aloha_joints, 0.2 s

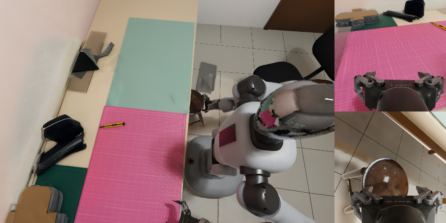R joints -130 73 37 115 -14 -29 9, 121 -422 -120, 48 -39 -79, 23 -81 54, 102. L joints 129 -72 -74 -137 -28 30 30, 299 341 137, 79 -20 -57, -25 -97 0, 102. Camera 321 207 1176, 4 -38 -93, -99 -11 0
[2.258, -1.264, -1.288, -2.383, -0.491, 0.519, 0.522, 1.00, -2.265, 1.276, 0.647, 2.000, -0.244, -0.514, 0.157, 1.00]

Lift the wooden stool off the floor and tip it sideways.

[2.258, -1.264, -1.288, -2.383, -0.491, 0.519, 0.522, 1.00, -2.203, 1.306, 0.588, 1.900, -0.297, -0.507, 0.219, 1.00]
